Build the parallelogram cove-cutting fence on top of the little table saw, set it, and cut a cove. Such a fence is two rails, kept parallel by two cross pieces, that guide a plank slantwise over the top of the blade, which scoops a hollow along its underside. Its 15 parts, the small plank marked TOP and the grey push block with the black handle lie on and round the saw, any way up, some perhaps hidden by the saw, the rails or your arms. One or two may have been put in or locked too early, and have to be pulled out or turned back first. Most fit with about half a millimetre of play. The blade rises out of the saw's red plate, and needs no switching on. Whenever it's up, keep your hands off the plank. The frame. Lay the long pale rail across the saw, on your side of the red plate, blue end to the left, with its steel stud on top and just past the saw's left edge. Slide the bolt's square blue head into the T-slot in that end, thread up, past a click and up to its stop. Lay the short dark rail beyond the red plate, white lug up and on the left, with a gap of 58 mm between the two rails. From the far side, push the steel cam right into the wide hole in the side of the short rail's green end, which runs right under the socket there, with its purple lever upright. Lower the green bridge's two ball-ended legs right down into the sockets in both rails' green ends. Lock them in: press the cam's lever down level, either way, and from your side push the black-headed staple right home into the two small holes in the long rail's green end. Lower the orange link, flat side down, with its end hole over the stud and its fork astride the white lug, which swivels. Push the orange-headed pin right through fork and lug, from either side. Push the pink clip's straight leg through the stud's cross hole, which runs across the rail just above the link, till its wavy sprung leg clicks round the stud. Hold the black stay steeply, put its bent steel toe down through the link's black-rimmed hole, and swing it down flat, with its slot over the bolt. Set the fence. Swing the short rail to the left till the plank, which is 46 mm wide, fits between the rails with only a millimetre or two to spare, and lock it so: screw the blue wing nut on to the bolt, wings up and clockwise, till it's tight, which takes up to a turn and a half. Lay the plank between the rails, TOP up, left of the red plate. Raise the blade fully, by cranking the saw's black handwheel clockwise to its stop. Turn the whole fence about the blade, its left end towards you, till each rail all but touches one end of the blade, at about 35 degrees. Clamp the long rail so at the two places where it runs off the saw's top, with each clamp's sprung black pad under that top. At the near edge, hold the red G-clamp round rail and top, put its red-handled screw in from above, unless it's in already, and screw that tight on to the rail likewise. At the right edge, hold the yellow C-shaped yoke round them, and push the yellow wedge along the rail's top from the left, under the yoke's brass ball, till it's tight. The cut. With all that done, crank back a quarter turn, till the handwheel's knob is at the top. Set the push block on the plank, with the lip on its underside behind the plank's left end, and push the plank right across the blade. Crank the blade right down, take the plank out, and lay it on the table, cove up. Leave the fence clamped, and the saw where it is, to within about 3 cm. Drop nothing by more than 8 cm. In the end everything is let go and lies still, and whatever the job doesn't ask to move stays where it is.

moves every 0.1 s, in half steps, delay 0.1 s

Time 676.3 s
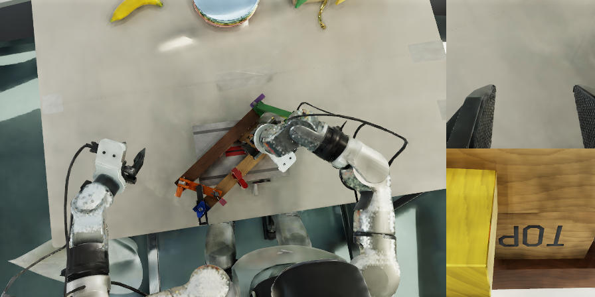C580 R521687293478595522429500429064e569638269 L456667283524562574595500469050e457620209

R502474502 L552490522521518488505
R500464502 L562488521526522487500
R491446505498502504490 L582488509532528483500
R485436510493504509490 L583488493532528483500
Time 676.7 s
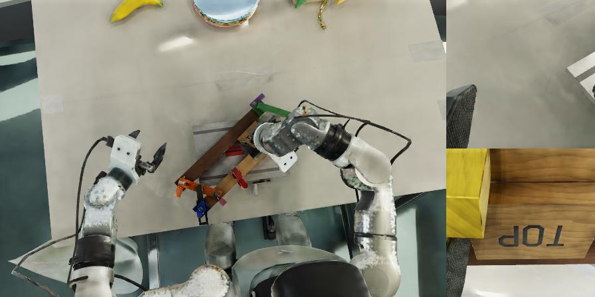C580 R520682293477595521430499429064e568635269 L467665288538549578590497457063e456623211

R491456509493502507490 L560490488521520488500
R495462512484502516490 L560490484521520488500
R498460518477502526490 L569492477524524486500
R504466523484504520490 L560494480519520488500
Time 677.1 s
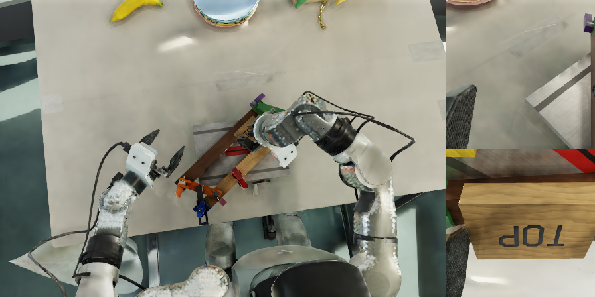C580 R518673295470594515430489429064e565630268 L478664286552534579584497446063e455624212

R510470521484504520490 L563490477521520488500
R506468517479502524490 L569490471524522486500
R508472519486504519490e483464490 L562494470519520488500
R516484518486504515490 L560492464519520488500
